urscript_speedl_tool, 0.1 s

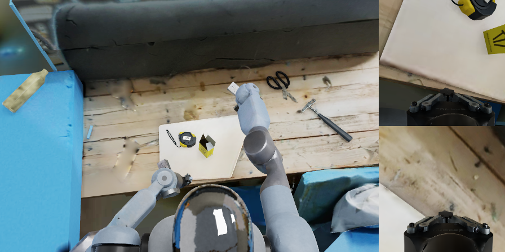R 259 1434 742, 7 95 29, 67 -26 69, 0. L 3 1434 362, 32 92 21, 86 -38 35, 0. Camera 1455, 0 91 41, 100 0 0

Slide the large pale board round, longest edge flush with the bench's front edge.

speedl(in_tool([-0.017, -0.024, 0.006, 0.00, 0.00, 0.00]), a=5) # right
rq_move(255) # right
speedl(in_tool([0.008, -0.046, 0.004, 0.03, 0.01, 0.01]), a=5) # left
rq_move(255) # left
